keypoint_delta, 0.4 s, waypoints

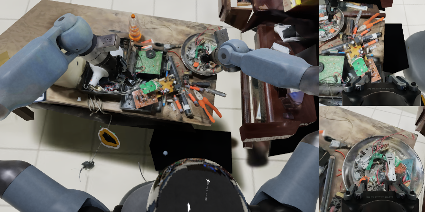R 206 987 613, -13 87 47, 96 0 27, 39. L -101 834 419, 43 90 -3, -7 0 -100, 25. Camera 1061, 0 93 36, 100 0 0

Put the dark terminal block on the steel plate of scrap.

R444505482508503501520505484 L500500500501500505500500496
